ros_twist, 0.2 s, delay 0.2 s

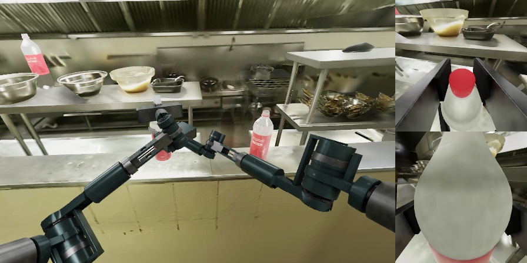R 807 166 191, 69 72 0, 72 -69 0, 72. L 809 164 278, 92 28 -26, 29 -96 0, 29. Base. Head 0 31. Camera 98 0 592, 86 0 -52, -1 -100 -1

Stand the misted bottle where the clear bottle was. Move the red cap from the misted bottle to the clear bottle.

right_twist: {linear: {x: 0.000, y: -0.001, z: 0.009}, angular: {x: -0.01, y: -0.01, z: 0.00}}
right_gripper: {position: 0.063}
left_twist: {linear: {x: -0.003, y: -0.019, z: 0.102}, angular: {x: -0.02, y: 0.04, z: -0.02}}
left_gripper: {position: 0.018}
cmd_vel: {linear: {x: 0.000, y: 0.000}, angular: {z: 0.00}}
head: {pan: 0.00, tilt: 0.00}
